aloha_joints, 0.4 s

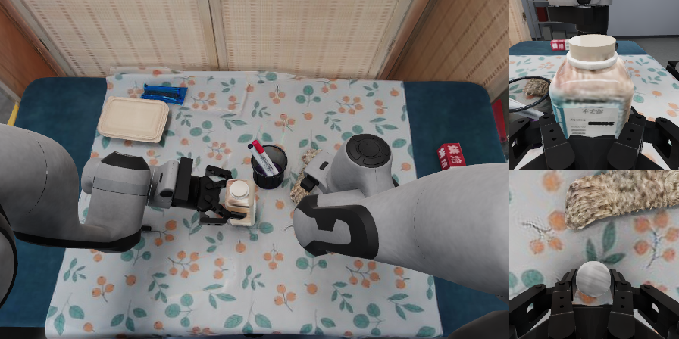R joints 18 3 -9 -159 1 161 -86, 380 -196 51, -1 0 -100, 74 -67 0, 37. L joints 20 19 -22 -143 -77 115 113, 394 21 111, -7 -93 -35, -100 8 0, 60. Camera 139 -20 865, 40 1 -91, -2 -100 -2
[0.349, 0.328, -0.392, -2.500, -1.350, 2.001, 1.976, 0.71, 0.312, 0.055, -0.165, -2.770, 0.019, 2.817, -1.493, 0.43]

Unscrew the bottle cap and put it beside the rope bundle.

[0.349, 0.328, -0.392, -2.500, -1.350, 2.001, 1.976, 0.41, 0.300, 0.135, -0.147, -2.762, 0.071, 2.891, -1.538, 0.23]
